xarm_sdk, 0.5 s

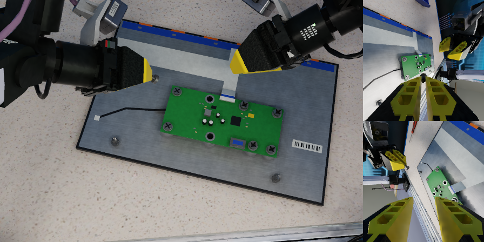R 287 -97 147, -15 80 -58, 39 -49 -78, 40. L 284 53 145, 8 -84 -54, -27 -54 80, 6. Camera -19 31 711, 37 -5 -93, -8 -100 2
right.set_servo_cartesian([287.1, -97.2, 147.1, -126.6, -14.0, 20.7])
right.set_gripper_position(364)
left.set_servo_cartesian([284.1, 52.9, 144.5, 124.0, -15.8, -5.0])
left.set_gripper_position(59)

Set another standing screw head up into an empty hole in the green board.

right.set_servo_cartesian([321.9, -63.7, 165.0, -102.7, -7.6, 1.2])
right.set_gripper_position(367)
left.set_servo_cartesian([328.9, 21.8, 167.8, 102.7, -6.8, 3.5])
left.set_gripper_position(0)
